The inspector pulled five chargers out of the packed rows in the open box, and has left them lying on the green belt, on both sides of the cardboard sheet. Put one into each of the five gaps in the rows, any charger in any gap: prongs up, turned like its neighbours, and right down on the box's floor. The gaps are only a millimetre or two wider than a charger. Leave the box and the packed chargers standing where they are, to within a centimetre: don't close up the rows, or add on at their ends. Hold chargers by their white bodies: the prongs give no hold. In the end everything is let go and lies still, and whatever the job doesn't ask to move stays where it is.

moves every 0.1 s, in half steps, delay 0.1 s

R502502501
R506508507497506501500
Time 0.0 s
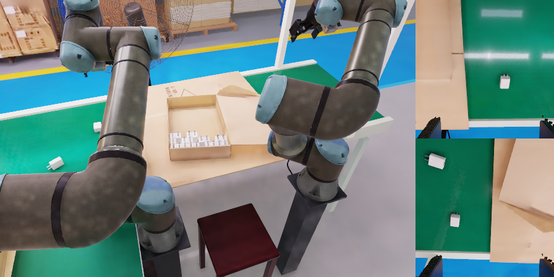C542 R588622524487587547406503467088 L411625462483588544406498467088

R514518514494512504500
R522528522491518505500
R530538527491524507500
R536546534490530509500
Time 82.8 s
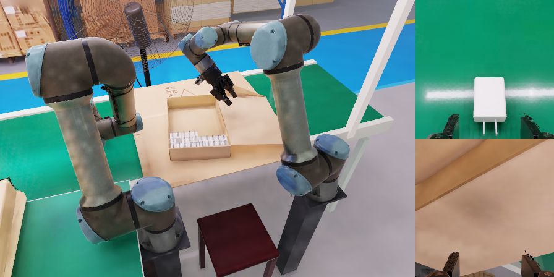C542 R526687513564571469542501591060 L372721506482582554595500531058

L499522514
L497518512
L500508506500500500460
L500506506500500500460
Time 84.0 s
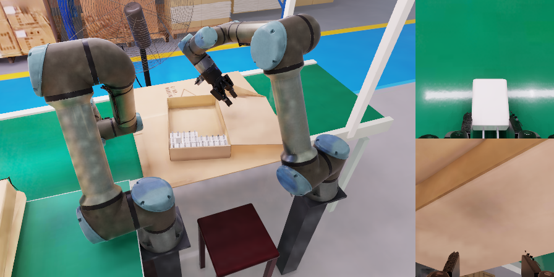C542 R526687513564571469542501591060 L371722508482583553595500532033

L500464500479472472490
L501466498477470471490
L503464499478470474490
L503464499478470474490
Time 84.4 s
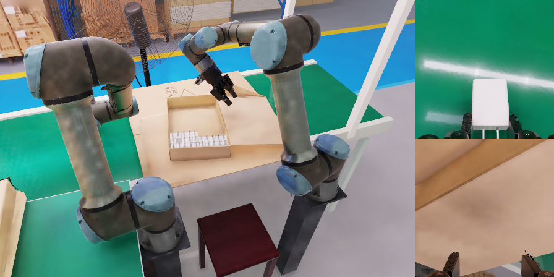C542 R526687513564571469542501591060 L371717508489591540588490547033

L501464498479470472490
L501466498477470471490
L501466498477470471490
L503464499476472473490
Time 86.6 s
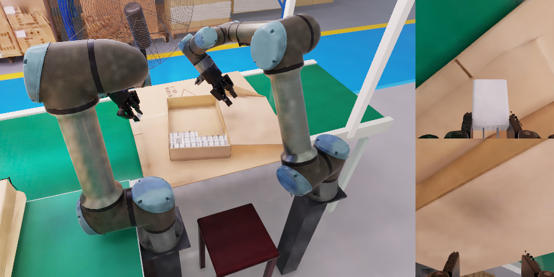C542 R526687513564571469542501591060 L429697496543590510524478595033

L654462421465468464490
L640464420463472468490
L621466423462474472490
L601470430466480478490
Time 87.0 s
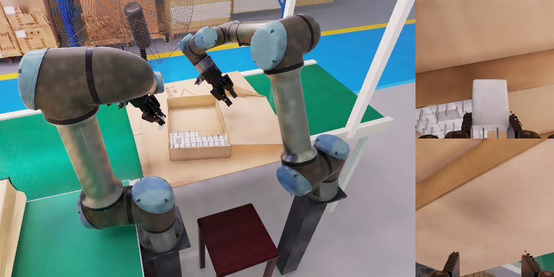C542 R526687513564571469542501591060 L458690481562579500500500600033

L579476441471484482490
L559482455477488487490
L535490471486492492490
L517496485493496497490
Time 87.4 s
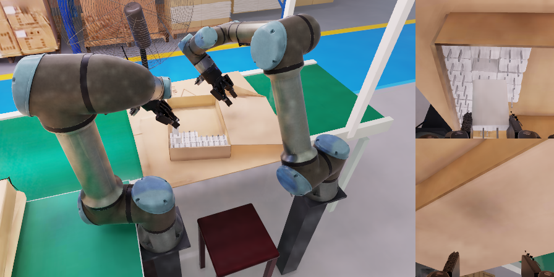C542 R526687513564571469542501591060 L469686473569573495493514599033

L504500495
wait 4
L503510499
L504520500
L505526498
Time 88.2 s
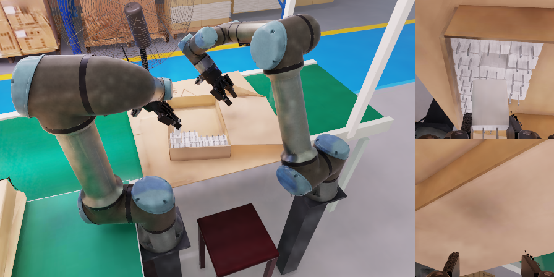C542 R526687513564571469542501591060 L471687472569572494492516598033

L503524497
L503520497499502502490
L503518499
L503514499
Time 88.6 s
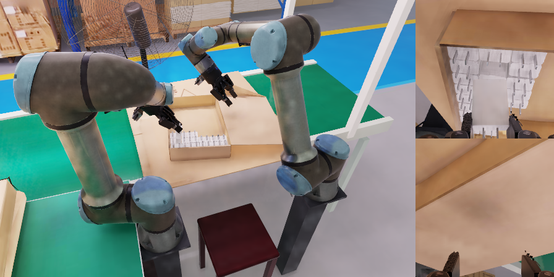C542 R526687513564571469542501591060 L471691471569572493493517598033

L500512500
L501514498
L500514500
L501512498
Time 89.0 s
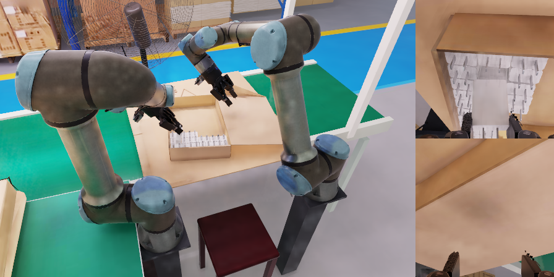C542 R526687513564571469542501591060 L471693471569572493493517598033

L500510500
L501510498
L500510500
L502510501
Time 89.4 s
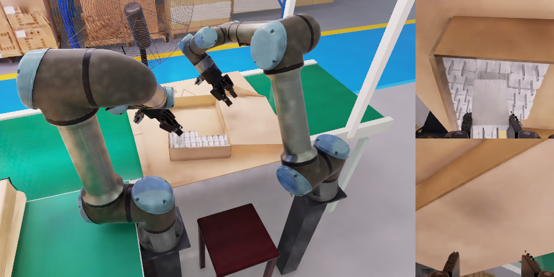C542 R526687513564571469542501591060 L471695471569572493493517598033

L503508503
L503506503
L502502505
L501502503
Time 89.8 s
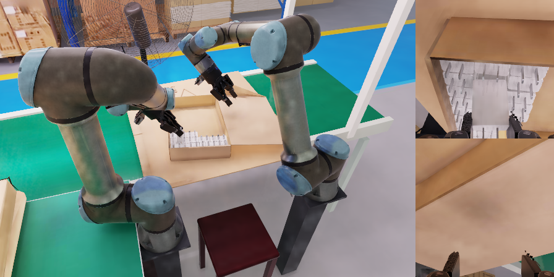C542 R526687513564571469542501591060 L472696472569572493493517598033

L503500503
L501502503
L500504500501500498490
L498504499503500497490
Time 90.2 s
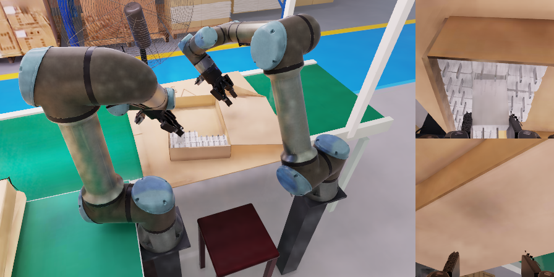C542 R526687513564571469542501591060 L472696472569572493493517598033

L498504499504498495490
L498504499
L496506499502498494490
L497506497
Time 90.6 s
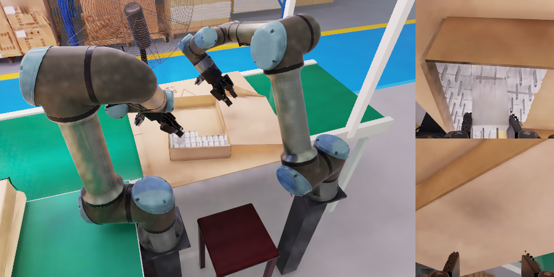C542 R526687513564571469542501591060 L472697472570571495492515599033

L497506497504500495490
hold
hold
hold
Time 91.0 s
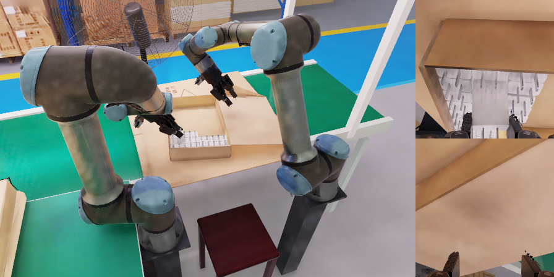C542 R526687513564571469542501591060 L471697471572569496493514599033

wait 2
L495508496509498488490
L492514493517498479490
L491524490518498477490
L494526493514498482490
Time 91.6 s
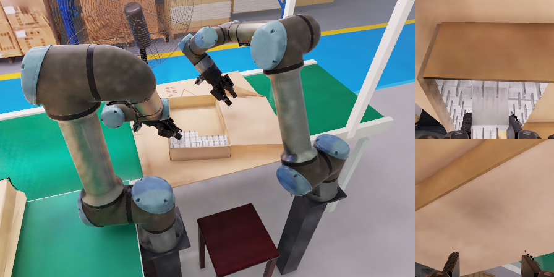C542 R526687513564571469542501591060 L471699471577564501493508599033

L495528496510498487490
L498518499506500491514
L500508500
hold
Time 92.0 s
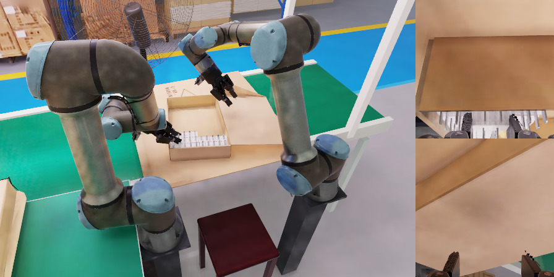C542 R526687513564571469542501591060 L470703470582557504492503600037

L500498500500500500496
L500488500500500500489
L500476500500500500489
L500466500500500500525
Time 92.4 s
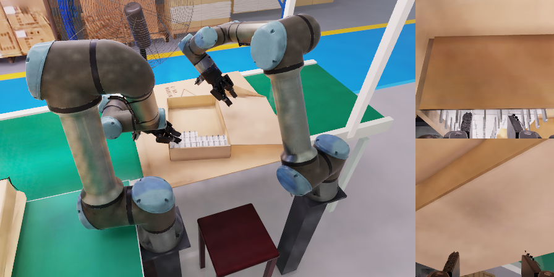C542 R526687513564571469542501591060 L470702470582557504492503600035

L499466502502500501524
L499466502502500501524
L499466502500500500514
L501464503
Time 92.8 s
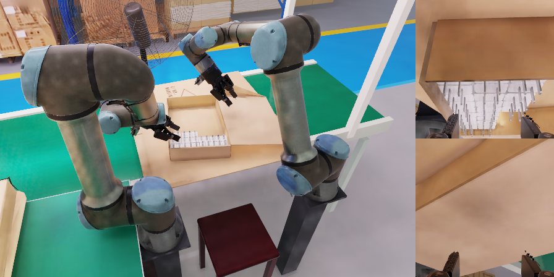C542 R526687513564571469542501591060 L470696470582558505492503600060

L501464503
L499464502
L500466500
L500478500
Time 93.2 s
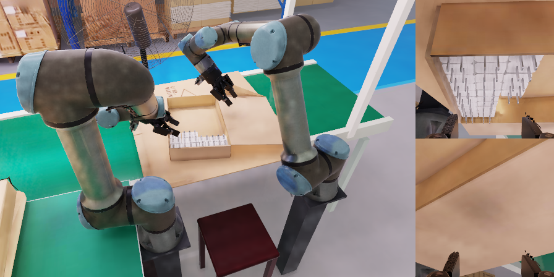C542 R526687513564571469542501591060 L470690470582557504492503600060

L500490500
hold
hold
hold
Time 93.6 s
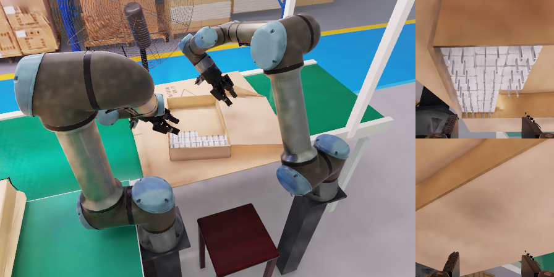C542 R526687513564571469542501591060 L470688470582557504493503600060

hold
hold
hold
hold
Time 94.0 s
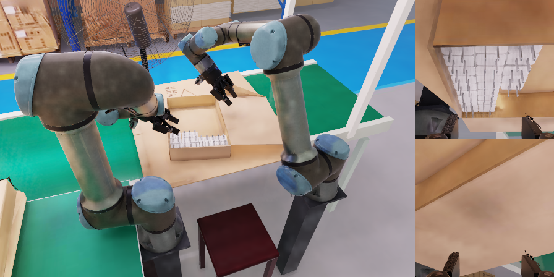C542 R526687513564571469542501591060 L470688470582557504492503600060

hold
hold
hold
hold
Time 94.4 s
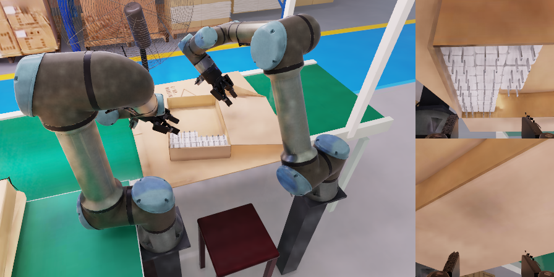C542 R526687513564571469542501591060 L470688470582557504492503600060

hold
hold
hold
hold
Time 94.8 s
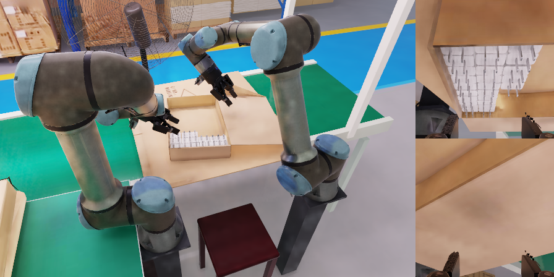C542 R526687513564571469542501591060 L470688470582557504492503600060

done
